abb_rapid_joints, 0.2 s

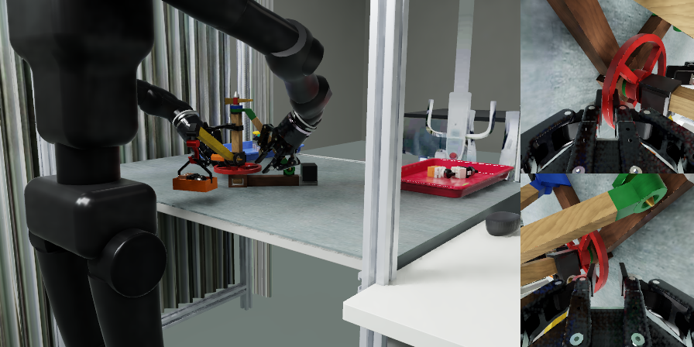R joints -57 -22 86 -54 -36 -3 52, 432 -64 65, -8 70 -71, 7 -71 -71, 30. L joints -47 28 -78 -68 32 9 -36, 409 77 46, 12 -70 -70, 12 -69 71, 13. Camera -503 -952 289, 71 68 -19, 69 -72 -1
T_ROB_R: MoveAbsJ [-57.4,-22.4,85.6,-54.3,-35.7,-3.2,52.1], vmax, fine, tool0;
T_ROB_R: g_MoveTo 30.2;
T_ROB_L: MoveAbsJ [-46.6,28.2,-77.8,-67.9,32.4,9.1,-35.9], vmax, fine, tool0;
T_ROB_L: g_MoveTo 13.1;

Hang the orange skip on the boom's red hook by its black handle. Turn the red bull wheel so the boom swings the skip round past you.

T_ROB_R: MoveAbsJ [-57.2,-20.6,85.9,-51.9,-35.3,-4.5,52.6], vmax, fine, tool0;
T_ROB_R: g_MoveTo 29.3;
T_ROB_L: MoveAbsJ [-46.6,28.4,-77.8,-68.3,32.1,9.3,-35.6], vmax, fine, tool0;
T_ROB_L: g_MoveTo 28.0;
